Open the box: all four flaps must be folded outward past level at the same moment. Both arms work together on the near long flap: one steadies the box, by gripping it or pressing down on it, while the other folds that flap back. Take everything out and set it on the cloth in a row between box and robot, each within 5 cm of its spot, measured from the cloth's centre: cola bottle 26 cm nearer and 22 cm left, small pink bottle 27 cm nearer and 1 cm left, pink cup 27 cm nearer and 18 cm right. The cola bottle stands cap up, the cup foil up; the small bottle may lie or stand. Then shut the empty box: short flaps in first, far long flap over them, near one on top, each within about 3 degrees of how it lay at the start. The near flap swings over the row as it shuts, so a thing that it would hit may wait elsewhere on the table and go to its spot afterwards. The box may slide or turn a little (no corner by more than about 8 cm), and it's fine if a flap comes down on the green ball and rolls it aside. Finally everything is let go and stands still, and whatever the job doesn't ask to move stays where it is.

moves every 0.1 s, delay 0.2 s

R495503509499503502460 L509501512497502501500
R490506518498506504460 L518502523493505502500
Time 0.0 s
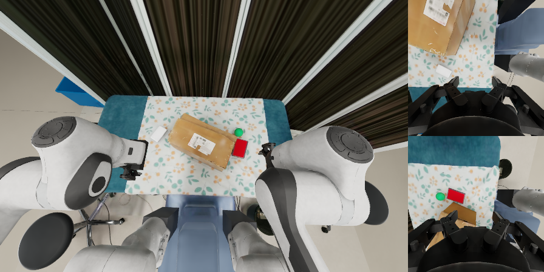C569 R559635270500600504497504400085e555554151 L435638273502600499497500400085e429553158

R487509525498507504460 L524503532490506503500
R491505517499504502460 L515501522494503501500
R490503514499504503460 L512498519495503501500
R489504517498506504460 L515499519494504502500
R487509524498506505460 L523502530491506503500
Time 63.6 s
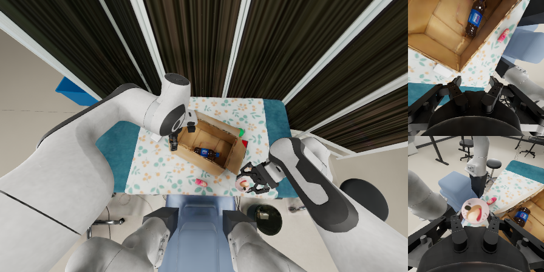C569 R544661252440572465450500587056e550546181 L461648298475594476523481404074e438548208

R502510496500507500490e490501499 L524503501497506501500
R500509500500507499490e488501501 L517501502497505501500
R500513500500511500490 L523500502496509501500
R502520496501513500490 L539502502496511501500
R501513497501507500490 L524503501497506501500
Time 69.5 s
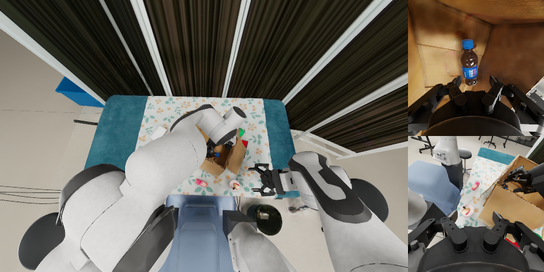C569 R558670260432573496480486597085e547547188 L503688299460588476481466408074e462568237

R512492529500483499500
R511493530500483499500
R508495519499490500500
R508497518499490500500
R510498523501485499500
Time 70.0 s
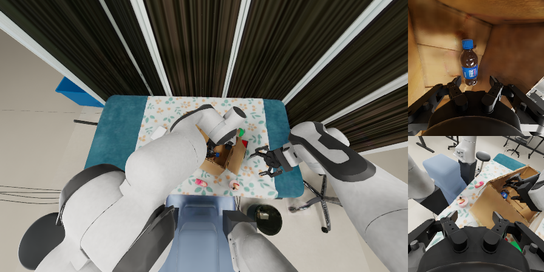C569 R564665276436574478453485587085e562548202 L503688299460588476481466408074e462568237

R511499535499484497500
R510502535497487497500
R510503525497491497500
R508504525497492497500 L499509501
R508508528496492496500 L499518501500499500500
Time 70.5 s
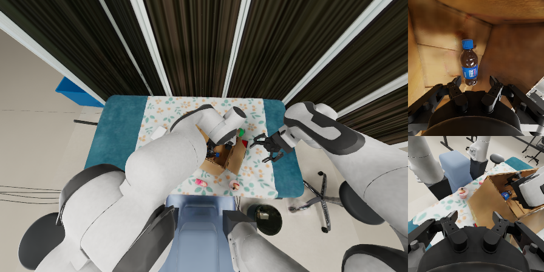C569 R568666290445575464434487574085e574555216 L503688299460588476481466408074e462569238

R508511534495491495500 L499524502500498500500
R506507521497495497500 L499514502
R505508518497495496500e499515523 L499510501
R506512519497492495500e495519528 L498512500
R503518527496490495500 L497518499
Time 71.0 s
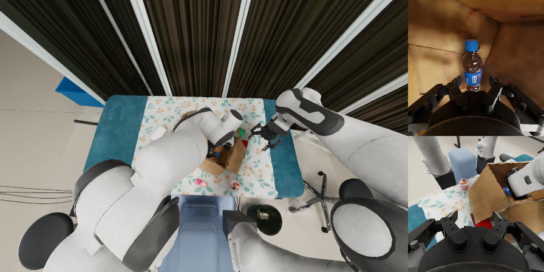C569 R571670303454576454425494566085e581565230 L503696299460588474483465408074e464572241

R503512517497495497500 L498513500501499500500
R505510503499497499500 L499506501
R500510497500496499500 L499504500
R495516498500496498500e486502508 L498507499
R496515500500497498500e485503509 L499507499
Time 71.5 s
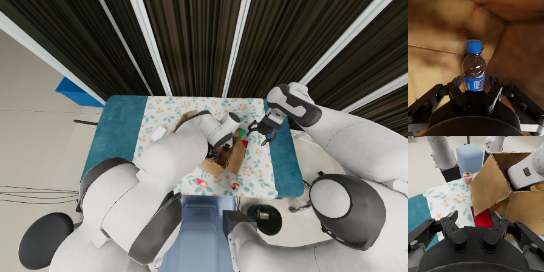C569 R571677309463576447417499556085e580572240 L502702299461588474484465408074e464574242

R499508500500497499500 L499505500
R500506499 L499503500
R502508499500499499500 L499504500
R500508499500498499500 L499504500
R499506500e489501505 L499504500
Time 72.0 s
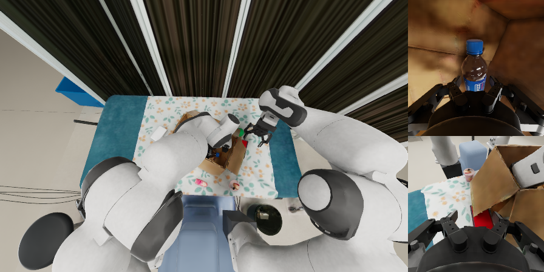C569 R570683309465576445415499553085e577573242 L501704299461588474484465408074e465574243

R499506500500498499500e488501505 L499503500
R500504500 L500502500
hold
R503499500
hold
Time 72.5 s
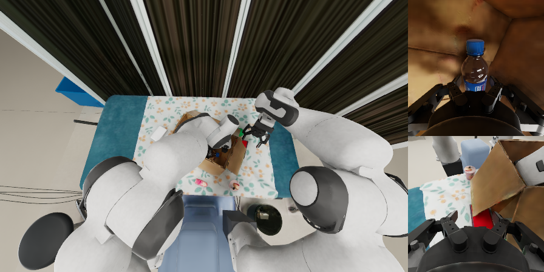C569 R569686309467576444414499550085e574574244 L501705298461588474484465408074e465575243

hold
hold
hold
L499500500500500500460
L500500500500500500460
L500500500500500500460
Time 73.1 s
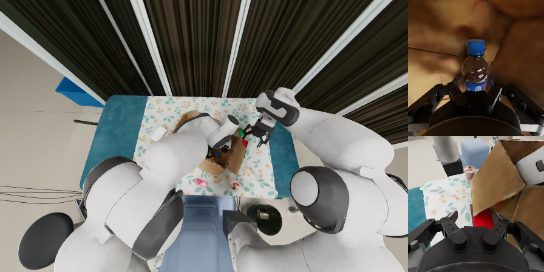C569 R569685309467576444414500550085e575574244 L501706299461588474484466407070e465575243

L500500500500500500460
L500500500500500500460
L500500500500500500460
L500500500500500500460
hold
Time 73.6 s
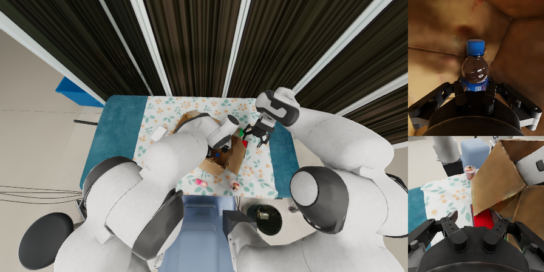C569 R569685309467576444414500550085e574574244 L501706299461588474484466407053e464574242

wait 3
L501483500
L501466501
L502451501
L502450501
L502454500
L502453500
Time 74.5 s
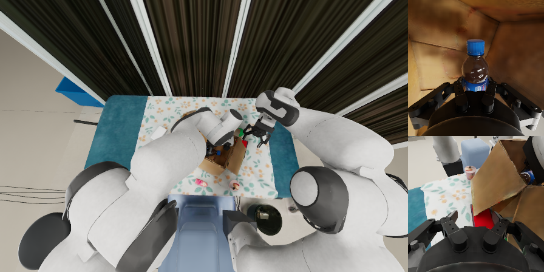C569 R569685309467576444414500550085e574574244 L502689299461588475484467407052e462569238

L502449501
L502449501
L503451500
L503452500
L502471500
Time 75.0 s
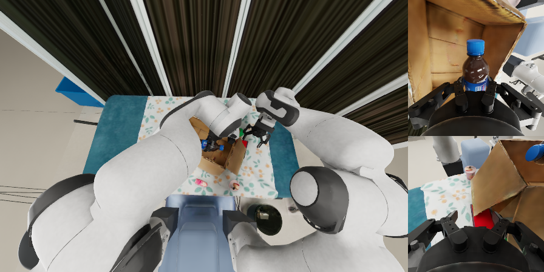C569 R569685309467576444414500550085e574574244 L503665300461588475484467407052e458562232

L500491499
L500504498
hold
L501495500
L500496499
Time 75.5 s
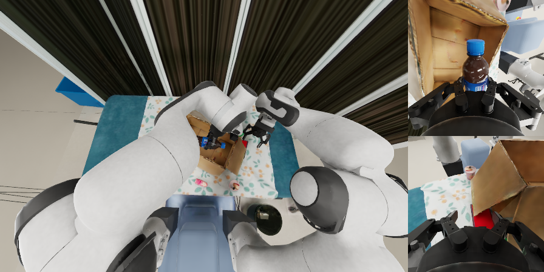C569 R569685309467576444414500550085e574574244 L504658301460588475484466407052e457561230

L500498499
hold
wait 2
L488494492498500493490
L477489484497500487490
L474489485499499488490
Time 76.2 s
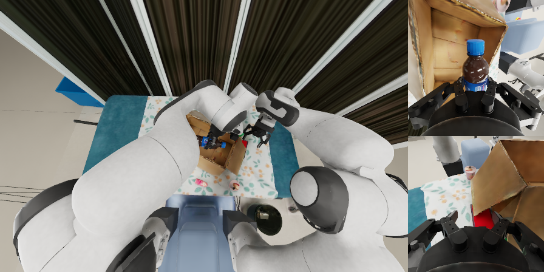C569 R569685309467576444414500550085e574574244 L503657299463589473482465408052e455559227

L477492485499500489490
L483495483498501487490
Re492499502 L480494485498500488490
R496508495e490498502 L475490485499500488490
R491515490 L479491483498500486490
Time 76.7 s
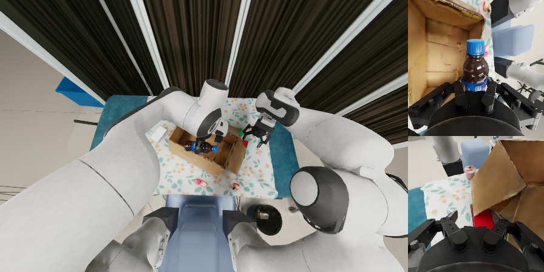C569 R570685309468576444414500551085e574574244 L490651291485594470475467409052e444551214

R492516491 L481495486498500488490
R494515492 L476495486498500488490
R493514491 L479496484498500487490
R492514491 L480498485499499489490
R501507491e493496498 L477499485499500488490
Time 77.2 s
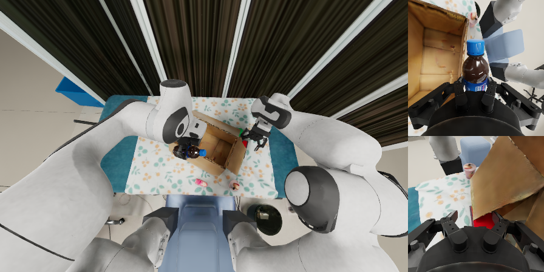C569 R566693304468576444414500550085e571573244 L479648283507593465467469411052e435547200

R510499490e495494496 L479500484498501486490
R510498490 L479501486498499489490
R513493490 L477501485499499489490
R520486490 L480502483498501487490
R521484490 L479504485497500488490
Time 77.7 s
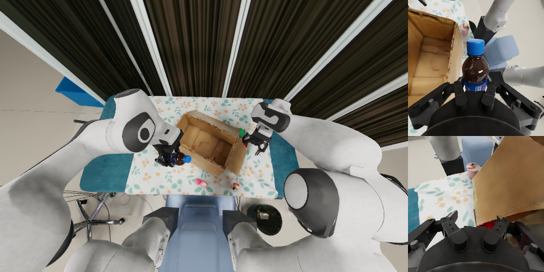C569 R569694299468576444414500550085e570570242 L467647276526589463461475411052e429546190

R517480490 L479504488498499490490
R513477492 L485502488499500490490
R516470491 L481504485498500489490
R513479493 L485503490499500493490
R507481496500498500500 L490505493499500493490
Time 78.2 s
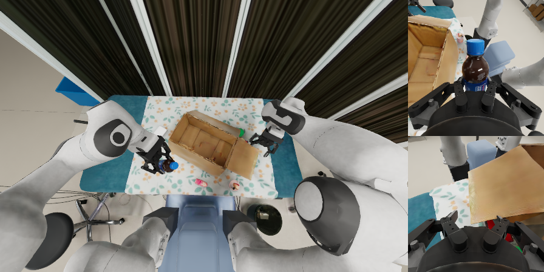C569 R579681294468577444414500551085e571565236 L456650268544580459456480412052e426546187

R503476498500496500500 L492507493498500490490
R505463498500496500500 L484511489497499488490
R505473498 L487508494499500493490
R500480501499497500500 L494510496499500493490
R494477503499496500500 L495515495498500490490
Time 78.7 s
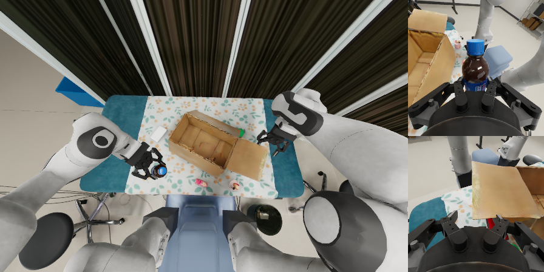C569 R583667293470577444412500547085e570560230 L450654264556571458454485413052e424546190

R492464506500495500500 L488523493497500488490
R495474503 L491515496498500493490
R492481504500497500500 L498514499498500493490
R486481507500496500500 L501521500499500490490
R480470511501495499500 L497533498497500488490
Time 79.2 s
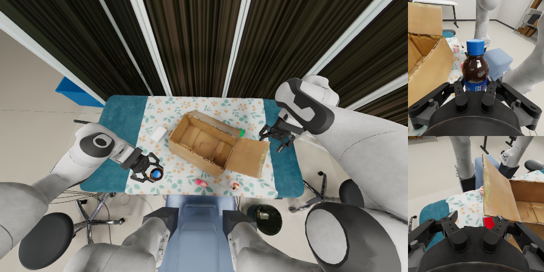C569 R580655294474577442409500541085e567558226 L447661261566560455451490413052e424547201

R487479507 L497523500498500493490
R486487507501498500500 L500518503499500493490
R480489511501497500500 L501521502499500490490
R471482516502495500500 L499535499496500488490
R480486510501497500500 L499526501497500492490
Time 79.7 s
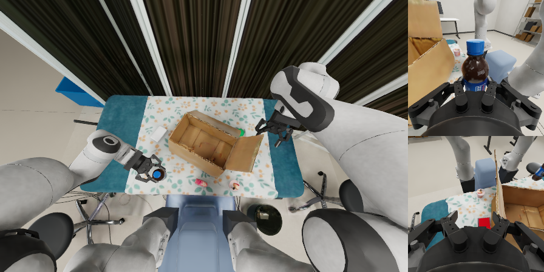C569 R570645299478579442406500535085e565557226 L447674261576546454450496414052e426552218

R483495510501498500500 L501515503499500495490
R478499514502497500500 L501513502500500495490
R466497519502496499500 L500524499499499494490
R477497512 L500521499498500496490
R483501512501497501500 L501514501
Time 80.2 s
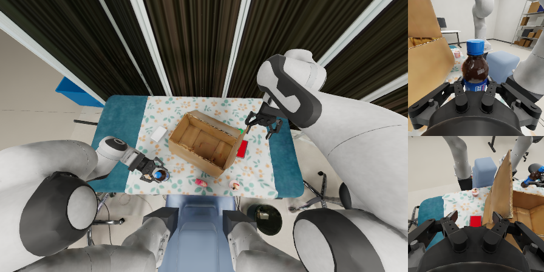C569 R559641305483581444404500529085e562558228 L446685261580537453450500414052e426559235

R481504516503495501500e490506510 L500511502
R471505519504494500500e486507512 L500517500
R482503511502497499500 L500513498
R507495505502498502500 L501503500
R519490504502497503500
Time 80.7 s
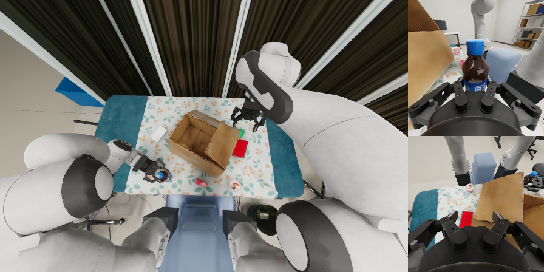C569 R545641312489584446402501521085e557560231 L447694261581534452449500414053e426566244

R514488502503497502500
R506492502502497501500
R507495501502497501500
R508496502
R506495502501498501500
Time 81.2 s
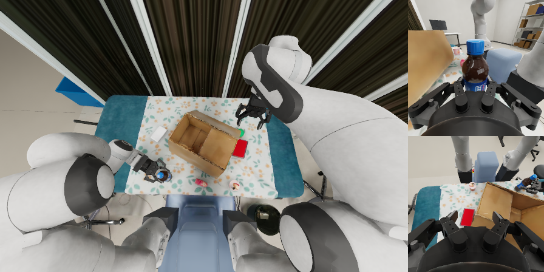C569 R552637313488585449401496516085e558560230 L447694261581534452449500414052e426567245

R505495501501498501500
R506496501501498501500
R506496501
R504498501
hold
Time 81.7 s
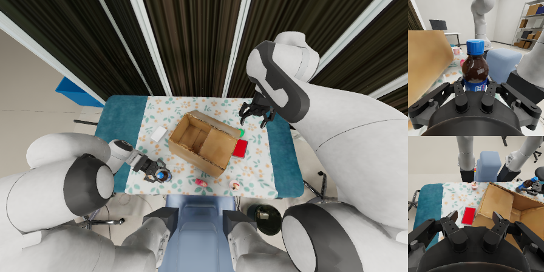C569 R555635314488586451401494513085e559559230 L447694261581534452449500414052e426567245

hold
hold
hold
hold
hold
hold
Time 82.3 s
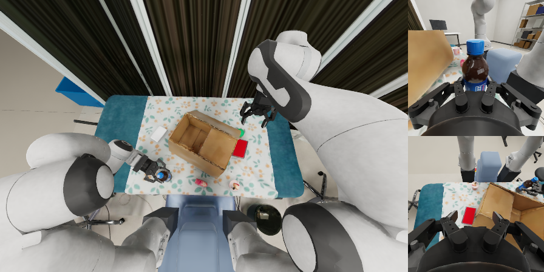C569 R555634314488586450401494513085e559559229 L447694261581534452449500414052e426567245

hold
R503503501506494503500 L500500500500500500533
R506506502510488505500 L500500500500500500533
R508508499512487505500 L500500500500500500533
R507508499511487506500 L499501500500500500524
R507509501511488506500 L499501500500500500515
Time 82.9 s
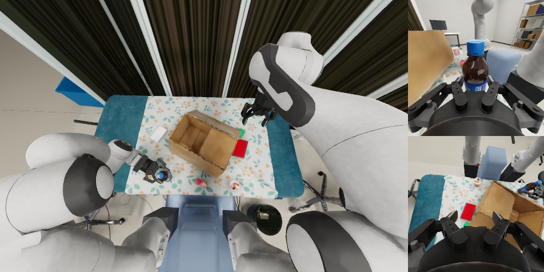C569 R557636315490591459401487498085e559557225 L447694261581534452449500414070e426567245

R507509500511488506500 L500501500500500500506
R505509500511487506500
R505508500512487506500
R506508501511489506500 L488495507
R506507500510490506500 L476489514
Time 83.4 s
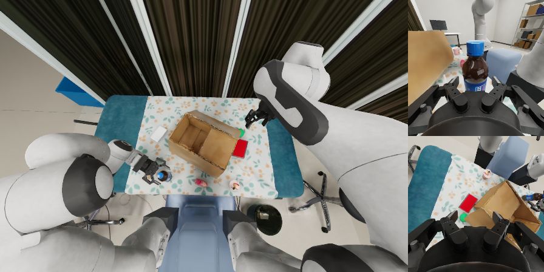C569 R561640316488596473406481472085e559552217 L447694261581534452449500414085e425567245

R503505500507493504500 L476488514
R503506500508492504500 L480489515500499501500
R504507501510488506500 L484490518500498502500
R504506499507493505500 L487491516
R504506499506493504500 L495492517501493503500
